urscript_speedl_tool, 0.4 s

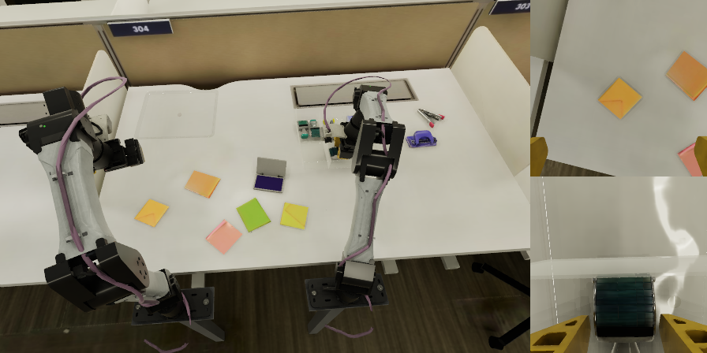R 237 839 643, -29 96 -3, -6 1 100, 45. L -374 587 417, -13 91 39, 95 1 31, 94. Camera 870, -2 84 54, 100 2 0

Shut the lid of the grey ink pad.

speedl(in_tool([0.044, 0.001, -0.127, -0.19, -0.03, 0.01]), a=5) # right
rq_move(138) # right
speedl(in_tool([0.000, 0.000, 0.000, 0.00, 0.00, 0.00]), a=5) # left
rq_move(1) # left
